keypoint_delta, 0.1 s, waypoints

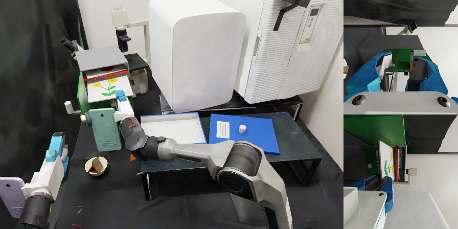R -189 467 720, -41 4 91, -3 -100 3, 7. L -337 522 543, -19 0 98, -1 -100 0, 40. Camera 744, 0 61 79, 100 1 0

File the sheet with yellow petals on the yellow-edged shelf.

R496501498498496498498509498 L501500500498505501498496501
